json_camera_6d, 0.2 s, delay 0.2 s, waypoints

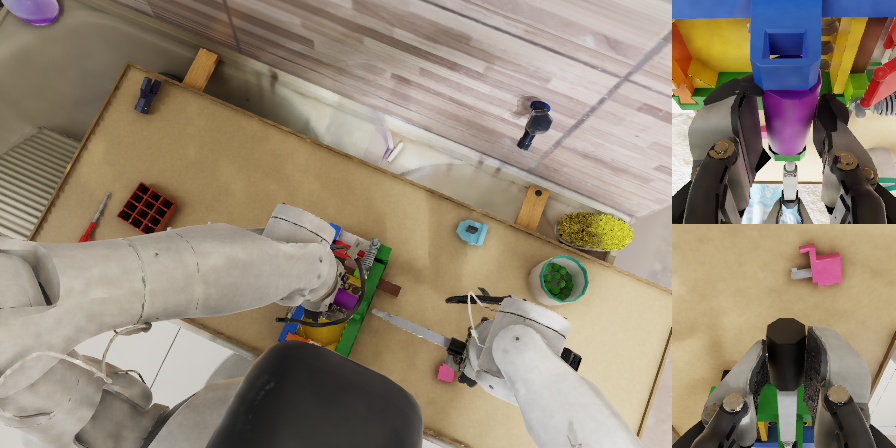R 196 189 901, 0 21 98, -40 90 -19, 21. L -1 108 928, 21 29 93, 40 -90 19, 28. Camera 1060, 0 -21 -98
{"right": {"position": [0.196, 0.189, 0.901], "rotation": [0.917, 0.391, -0.079, -0.399, 0.897, -0.193], "gripper": 0.021}, "left": {"position": [-0.001, 0.108, 0.928], "rotation": [-0.893, -0.334, 0.300, 0.400, -0.897, 0.191], "gripper": 0.028}}

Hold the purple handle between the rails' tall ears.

{"right": {"position": [0.189, 0.190, 0.907], "rotation": [0.917, 0.390, -0.083, -0.398, 0.896, -0.195], "gripper": 0.000}, "left": {"position": [-0.002, 0.109, 0.928], "rotation": [-0.895, -0.327, 0.304, 0.394, -0.899, 0.194], "gripper": 0.000}}
